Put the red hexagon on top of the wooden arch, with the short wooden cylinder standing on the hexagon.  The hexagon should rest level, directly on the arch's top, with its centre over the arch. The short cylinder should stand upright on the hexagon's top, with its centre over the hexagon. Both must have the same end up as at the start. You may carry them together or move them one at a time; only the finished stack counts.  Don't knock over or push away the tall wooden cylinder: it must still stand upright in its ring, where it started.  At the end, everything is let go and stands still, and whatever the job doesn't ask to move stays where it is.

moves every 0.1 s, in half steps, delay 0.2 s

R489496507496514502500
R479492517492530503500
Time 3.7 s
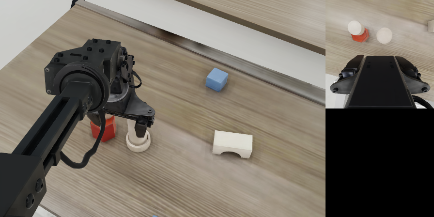C552 R488622335502598518403497525052

R472490524490534505500
R470490526490534505500
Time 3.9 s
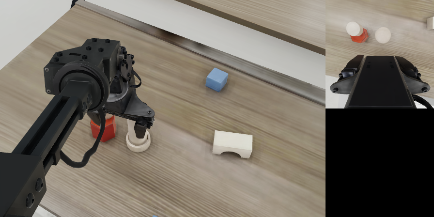C552 R488621335503598517406497533052

R472494528490532505500
R474498528490532505500
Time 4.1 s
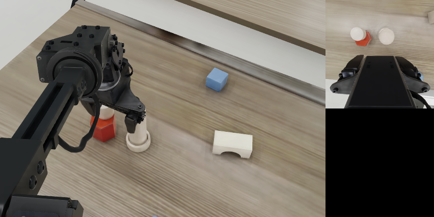C552 R485620337503599514411496545052

R476502530490534505500
R478504531488534505500
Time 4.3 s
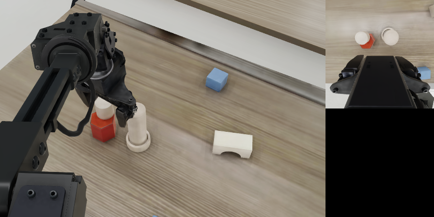C552 R482619341503599510419496558052

R482512531488534505500
R484516531490534505500
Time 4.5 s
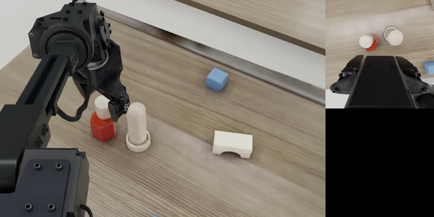C552 R480619344502600506427498568052

R491512519492520503500
R491514513494512504500
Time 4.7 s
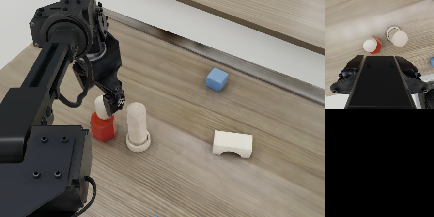C552 R480620346502600503433499575052

R491516511496514504500
R493520510496514504500
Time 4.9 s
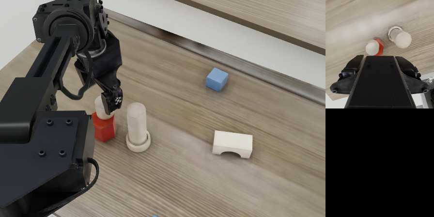C552 R480622348502600501438500578052

R493514510496512504500
R493512508498508502500
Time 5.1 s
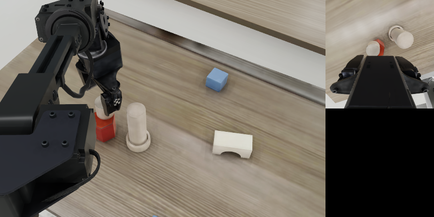C552 R479624348501600499442502581052

R494512504
R494514504
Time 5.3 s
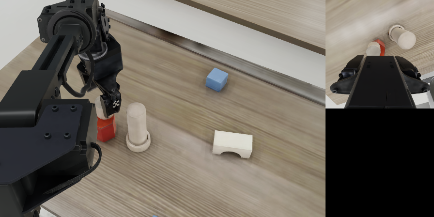C552 R479625349501600498443502582052

R494516502
R494512500
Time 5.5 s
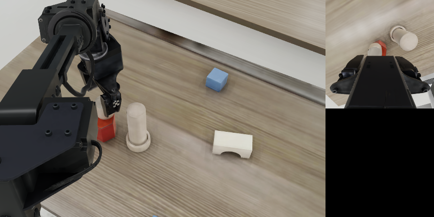C552 R479626350501600500444501583052

R494506498
R494504500
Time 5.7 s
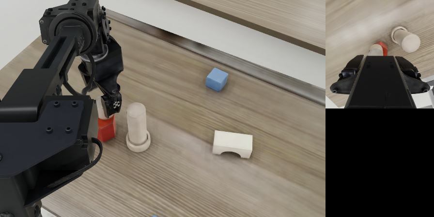C552 R479627350501600500444501583052

R494502500
R496502498
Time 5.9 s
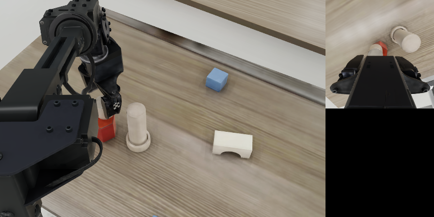C552 R479627350501600499443501582052

R494502500
R496504500
hold
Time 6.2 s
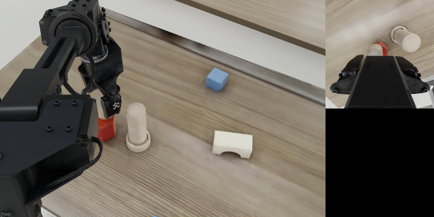C552 R479627350501600499444501583052

hold
hold
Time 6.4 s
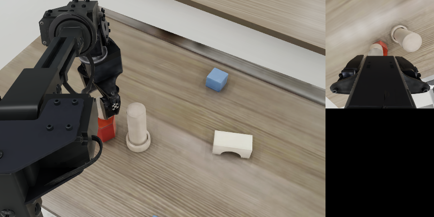C552 R479627350501600499444501583052

hold
R496508502
R492516503
R492522503
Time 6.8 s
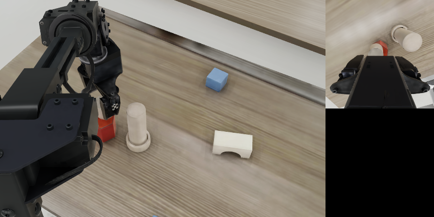C552 R479628350500600499445501583052

R494524500
R498520498500498500500
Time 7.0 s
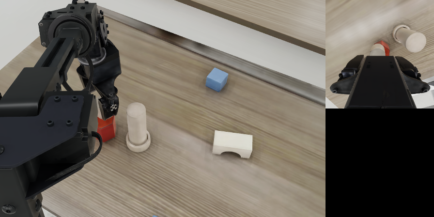C552 R478629351500600499445501583052

R498514496
R500514498
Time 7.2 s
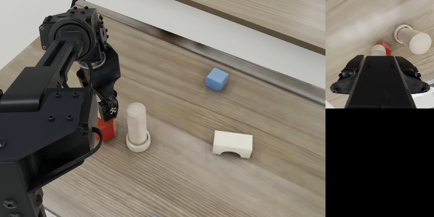C552 R477631351500600499445501583052

R500516498
R500518498
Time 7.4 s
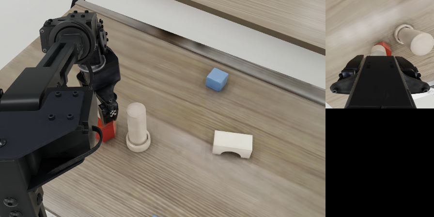C552 R477633351500600500445500583052

R500514498
R500508498
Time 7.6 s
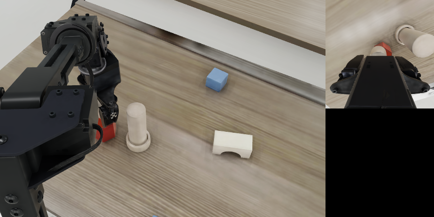C552 R477634351500600500445500583052

R500504498
hold
